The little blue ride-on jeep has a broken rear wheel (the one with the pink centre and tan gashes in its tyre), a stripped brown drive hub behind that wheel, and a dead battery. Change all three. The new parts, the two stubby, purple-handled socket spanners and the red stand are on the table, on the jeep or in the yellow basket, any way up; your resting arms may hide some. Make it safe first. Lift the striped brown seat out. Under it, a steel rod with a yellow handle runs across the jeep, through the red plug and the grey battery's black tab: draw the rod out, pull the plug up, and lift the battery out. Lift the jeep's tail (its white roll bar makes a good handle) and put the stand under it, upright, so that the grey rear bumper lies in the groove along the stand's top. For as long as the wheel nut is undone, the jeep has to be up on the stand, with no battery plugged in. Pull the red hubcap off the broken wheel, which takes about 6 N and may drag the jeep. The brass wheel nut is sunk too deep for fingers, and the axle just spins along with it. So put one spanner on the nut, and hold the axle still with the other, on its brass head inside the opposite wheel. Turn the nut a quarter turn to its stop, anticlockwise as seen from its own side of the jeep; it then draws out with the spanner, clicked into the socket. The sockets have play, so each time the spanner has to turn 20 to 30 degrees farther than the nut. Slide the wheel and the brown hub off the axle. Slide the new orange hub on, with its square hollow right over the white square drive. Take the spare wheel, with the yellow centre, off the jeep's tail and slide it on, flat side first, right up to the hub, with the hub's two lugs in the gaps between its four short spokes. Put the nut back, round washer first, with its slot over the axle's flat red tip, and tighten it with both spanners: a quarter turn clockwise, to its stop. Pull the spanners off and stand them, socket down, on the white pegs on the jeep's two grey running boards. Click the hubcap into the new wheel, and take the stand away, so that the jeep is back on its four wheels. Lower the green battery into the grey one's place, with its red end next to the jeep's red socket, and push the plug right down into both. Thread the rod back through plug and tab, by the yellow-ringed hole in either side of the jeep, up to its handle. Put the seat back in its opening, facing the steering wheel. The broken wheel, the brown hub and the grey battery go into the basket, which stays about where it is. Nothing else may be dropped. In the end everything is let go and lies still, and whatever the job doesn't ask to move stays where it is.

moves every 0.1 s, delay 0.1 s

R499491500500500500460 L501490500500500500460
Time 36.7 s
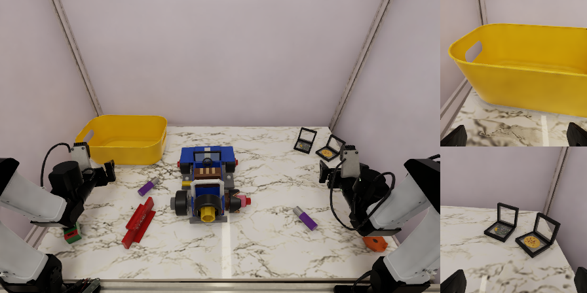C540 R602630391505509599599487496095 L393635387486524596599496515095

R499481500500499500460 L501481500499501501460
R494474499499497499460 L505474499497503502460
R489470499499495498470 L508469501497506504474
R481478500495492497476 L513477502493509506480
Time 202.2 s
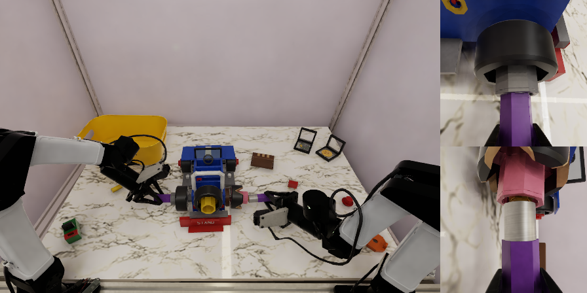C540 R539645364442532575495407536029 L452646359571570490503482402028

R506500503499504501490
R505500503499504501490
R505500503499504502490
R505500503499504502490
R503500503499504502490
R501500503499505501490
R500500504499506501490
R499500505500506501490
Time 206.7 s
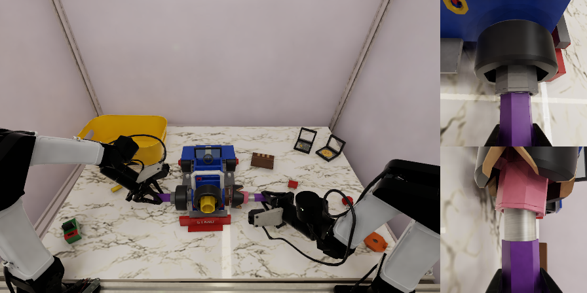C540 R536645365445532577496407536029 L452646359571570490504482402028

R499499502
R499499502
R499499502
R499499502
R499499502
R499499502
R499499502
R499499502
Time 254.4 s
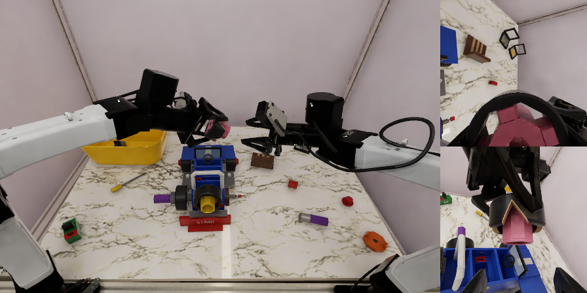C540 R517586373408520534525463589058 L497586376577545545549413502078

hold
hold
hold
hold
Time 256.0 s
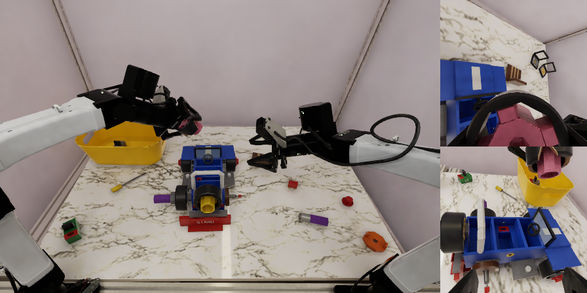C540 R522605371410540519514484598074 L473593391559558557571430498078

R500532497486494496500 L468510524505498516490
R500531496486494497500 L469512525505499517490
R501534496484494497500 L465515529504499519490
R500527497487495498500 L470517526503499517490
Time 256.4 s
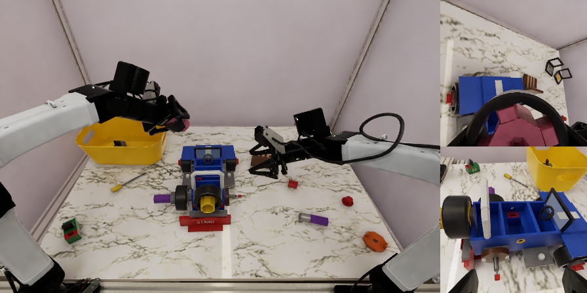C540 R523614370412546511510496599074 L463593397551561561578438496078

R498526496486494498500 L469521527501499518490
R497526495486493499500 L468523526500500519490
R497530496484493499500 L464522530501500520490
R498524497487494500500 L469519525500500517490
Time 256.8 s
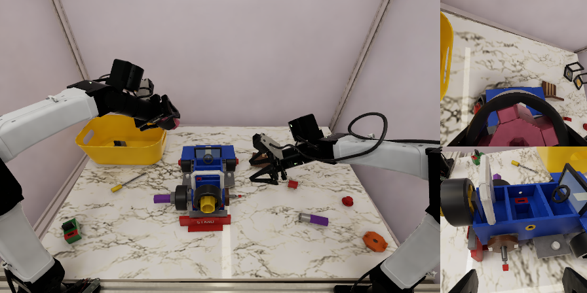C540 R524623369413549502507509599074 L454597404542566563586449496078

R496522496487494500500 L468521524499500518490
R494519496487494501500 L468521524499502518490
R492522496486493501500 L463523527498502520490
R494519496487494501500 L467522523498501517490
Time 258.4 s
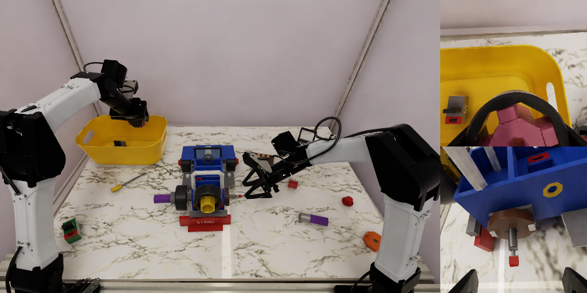C540 R520641366415550481498534594074 L419613429509581558599495491078

R487503497496498502500 L477549510493504512490
R489504497496498502500 L485553505495503509490
R490504497495498502500 L491557504496502507490
R491503497496499502500 L494558504496501505490
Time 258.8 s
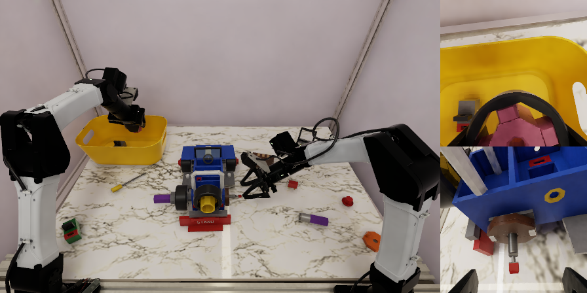C540 R519641366415549481498533594074 L414624430506584554599501489078

R491503497496498501500 L494550505498500504490
R491503496496498501500 L495542508500500504490
R492503495495498501500 L495542507500500504490
R492503495495498501500 L495534505499500504490
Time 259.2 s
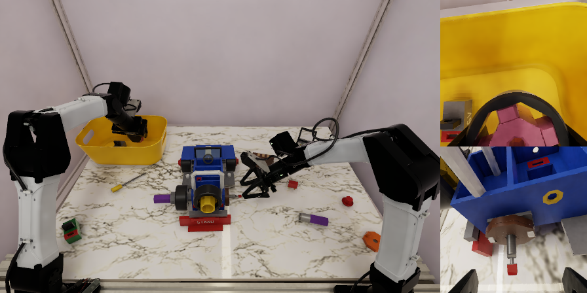C540 R519641367415549481498533594074 L414634430505584554599501489078

R492503496495498501500 L495533504499500504490
R492503496495498501500 L495532503498500504490
R492503496495498501500 L496534502497500504490
R492503496495498501500 L495531501497500504490
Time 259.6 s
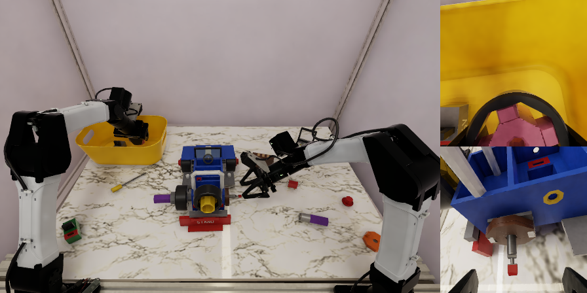C540 R519641367415549481498533594074 L414638431505583555599501489078

R492503496495498501500 L496531500497500504490
R493502496496499501500 L495531499496500504490
R496500497497499501500 L495531499496500504490
R498498499 L496530499496500504490
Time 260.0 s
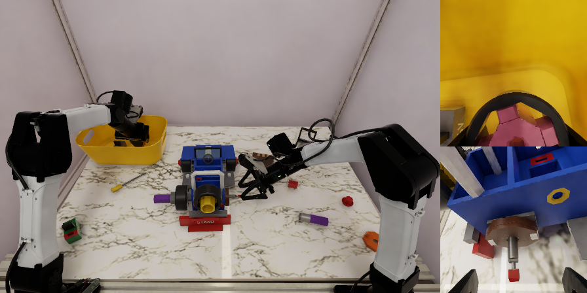C540 R517642366415548478497536593074 L414640431505583555599501489078

R499498500 L495530498496500504490
L495529498496500504490
L496527498496500504490
L496525498496500504490
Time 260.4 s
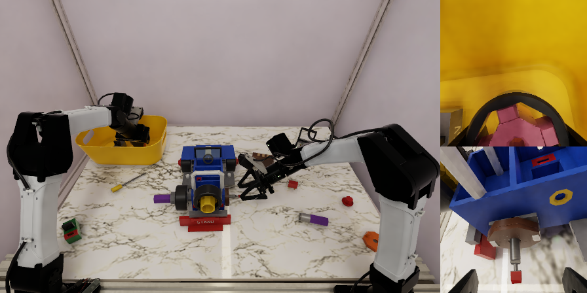C540 R517642365415548478497537593074 L414642432505583556599501489078

L495525497496500504490
L495525496495500504490
L495525496495500504490
L495523497495500504490
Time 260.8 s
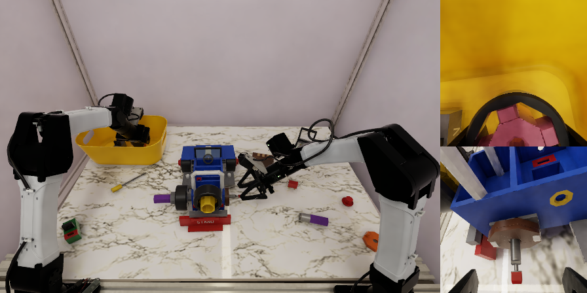C540 R517642365415547478496537593074 L414642432505583556599501489078

L495523497495500504490
L496523496495500504490
L495523497495500504490
L495523497495500504490
L495522497495500504490
L496522497495500504490
L495522497495500504490
L495522497495500504490
L495522497495500504490
L495522497496500504490
L496521497496500504490
L496519497496500504490
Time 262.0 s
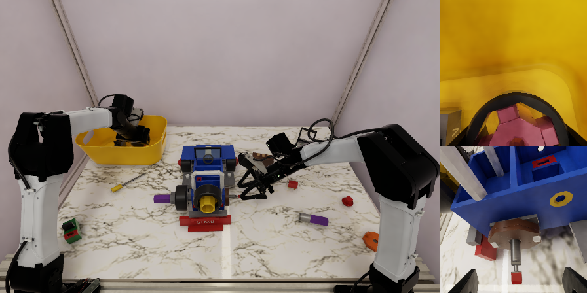C540 R517642365415547478496537593074 L414644432505583555599502489078

L497515497497500503490
L497514497497500503490
L497514497497500503490
L497514497497500503490
L497514497497501503490
L498514497497501503490
L498514497497500502490
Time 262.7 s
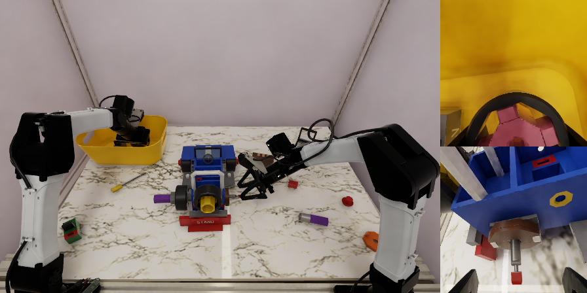C540 R517642365415547478496537593074 L413645432504584555599503489078

L498514497497500502490
L498514497497500502490
L498514497497500502490
L498514497497500502490
L498514497497500502490
L498513497497500502490
L498511497498500502490
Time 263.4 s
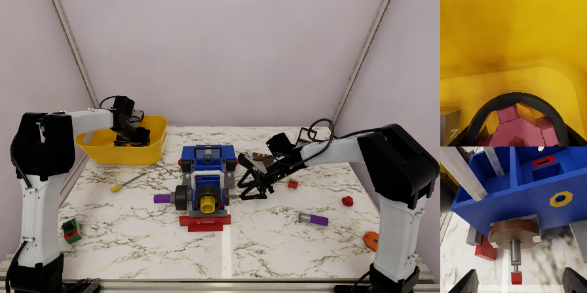C540 R517642365415547478496537593074 L413646432504584554599503489078

L499506498
hold
hold
hold
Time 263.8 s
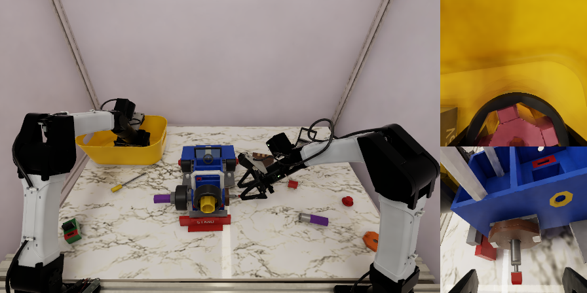C540 R517642365415547478496537593074 L413648431503585552599504489078

R500500499505500502500 L500499501500500500514
R501501499510501505500 L500499501500500500512
R501502497514501507500 L501488504500500500512
R502501494516501507500 L502479506
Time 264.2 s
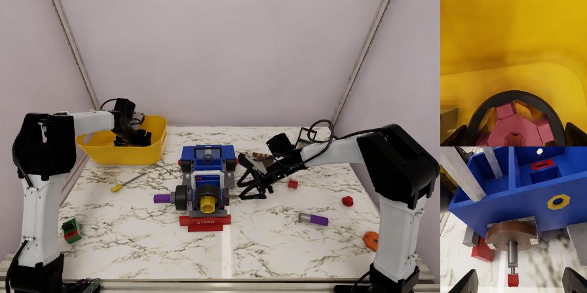C540 R517644365414546480496533594074 L413648431503585553599504489090

R500492498515501507500 L502479506
R498486502517501507500 L501478505
R498486503516502507500 L501485500496500501500
R500491500515502506500 L500488498495500501500
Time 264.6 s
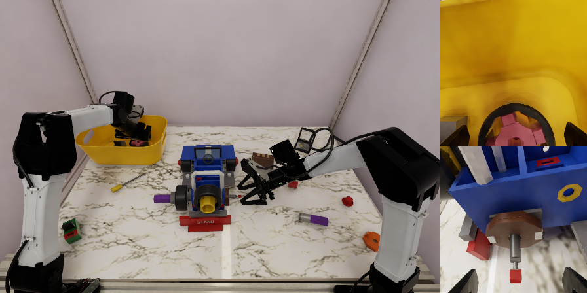C540 R517644365411542485494522597074 L413640435503583556599504489090

R501493498513502505500 L501489498495500501500
R501492500513502505500 L500492497495500500500
R501491501513503504500 L500494496495500500500
R501491501511503503500 L500496496496500500500
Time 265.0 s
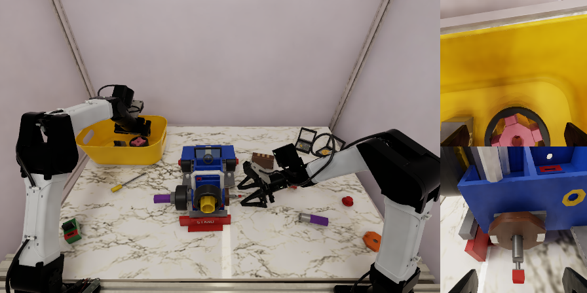C540 R517644364409539488493514599074 L413636436502583556599504489090

R501492500511503503500 L501496496496500500500
R501492500511503504500 L501494497496500500500
R501494500510503503500 L501495498497500500500
R501493500509503503500 L500497497497500500500
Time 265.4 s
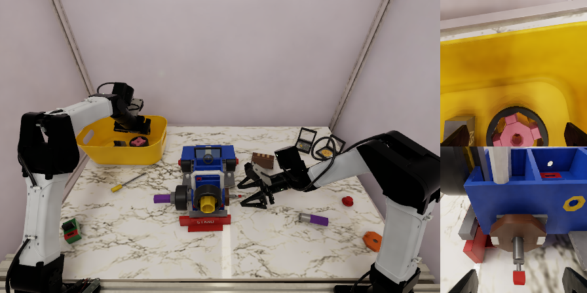C540 R517644363407537491493508599074 L413634437502583555599504489090

R501492502509503503500 L500499495496500500500
R502493501508503502500 L500500495496500500500
R502494500507503501500 L501499496497500500500
R502495500506503500500 L501500497
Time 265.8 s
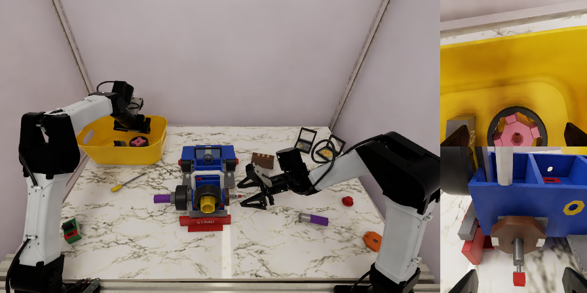C540 R516643364406535492493503600074 L413634437502584555599504489090

R502495500505503500500 L501501497
R502495500505503500500 L500501497
R503495500504503500500 L500500497
R503496499504503499500 L500500497
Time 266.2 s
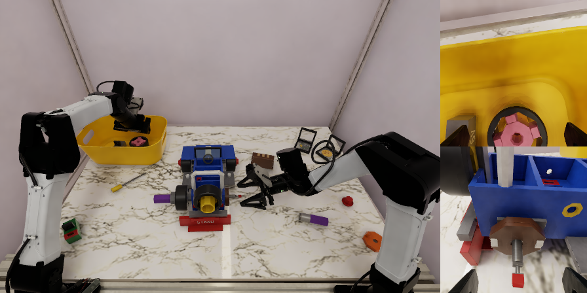C540 R516643364406534493493501600074 L413634437502584555599504489090

R503496499503503499500 L500500497
R503496499503503499500 L500500497
R503496499503503499500 L500500497
R503496499503503499500 L501500497
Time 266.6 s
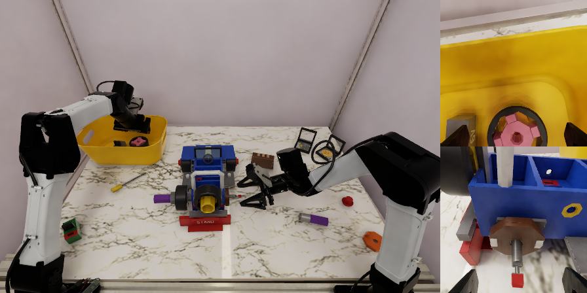C540 R516643364406534493493501600074 L413633436502584554599504489090

R503496499503503499500 L501501497
R503496499503503499500 L501501497
R503496499503503499500
R502496499503502500500
